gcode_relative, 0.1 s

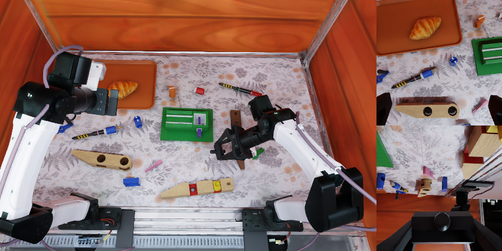R 192 -120 162, -12 75 -65, -98 -18 -2, 50. L 274 239 332, 58 -9 -81, -16 -99 -1, 90. Camera -146 5 957, 48 -2 -88, 0 -100 3

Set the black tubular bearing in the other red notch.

T1 G91 G1 X0.0 Y0.0 Z1.1 A0.0 B0.0 C0.0 S8.3
